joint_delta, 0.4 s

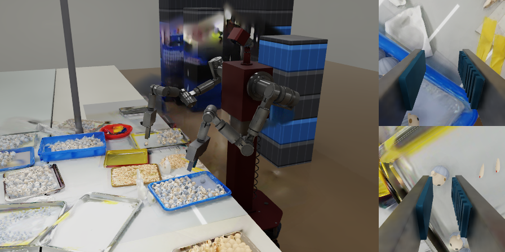R joints 160 -99 50 43 30 -97 -117, 532 -231 65, 17 1 -98, -47 -88 -10, 18. L joints -110 -97 114 -112 -14 116 16, 411 232 56, 17 -27 -95, -76 -65 5, 32. Camera 942 1681 839, -32 -88 -34, -94 34 0

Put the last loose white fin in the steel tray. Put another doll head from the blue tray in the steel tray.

R500500500500500500500499 L502545400411518630498501
